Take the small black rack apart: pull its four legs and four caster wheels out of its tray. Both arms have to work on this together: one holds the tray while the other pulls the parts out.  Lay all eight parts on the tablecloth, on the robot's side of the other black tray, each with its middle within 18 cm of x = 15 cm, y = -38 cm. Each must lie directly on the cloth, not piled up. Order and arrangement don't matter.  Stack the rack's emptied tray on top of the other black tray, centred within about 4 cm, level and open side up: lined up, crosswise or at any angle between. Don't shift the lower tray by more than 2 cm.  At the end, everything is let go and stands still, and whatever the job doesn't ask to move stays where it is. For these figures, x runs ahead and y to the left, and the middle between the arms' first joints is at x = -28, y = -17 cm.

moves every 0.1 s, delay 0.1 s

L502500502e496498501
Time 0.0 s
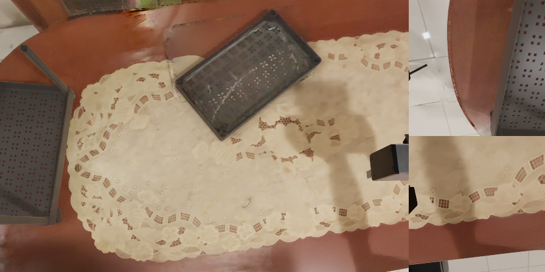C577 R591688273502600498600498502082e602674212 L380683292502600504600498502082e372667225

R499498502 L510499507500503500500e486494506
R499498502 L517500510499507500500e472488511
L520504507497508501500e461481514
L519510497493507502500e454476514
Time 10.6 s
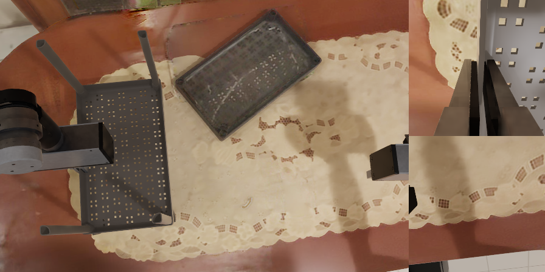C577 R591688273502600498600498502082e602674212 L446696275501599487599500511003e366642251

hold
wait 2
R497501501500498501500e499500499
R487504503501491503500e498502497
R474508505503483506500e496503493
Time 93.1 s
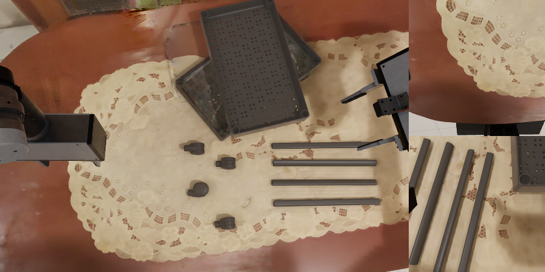C577 R570679294444581485475501597082e619660228 L446678276500599488600500500082e385653245

done
